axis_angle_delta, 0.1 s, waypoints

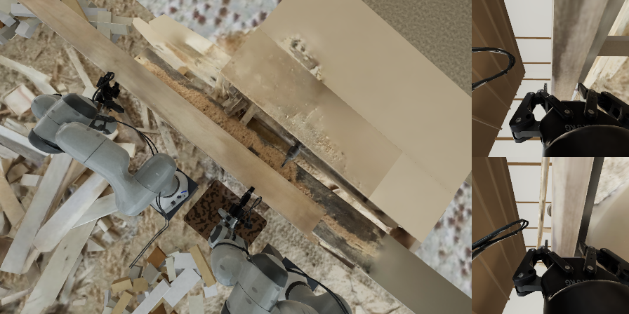R 240 58 25, 100 7 0, 0 0 -100, 75. L 241 1031 24, 94 33 0, 0 -1 -100, 76. Camera 196 127 1094, 11 9 -99, 63 -78 0

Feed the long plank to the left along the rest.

right position: -0.2 -6.3 0.1; rotation: 0.59 0.25 0.77 0.3; gripper: 7.5
left position: 0.0 -4.3 0.1; rotation: -0.04 0.02 1.00 2.5; gripper: 7.5
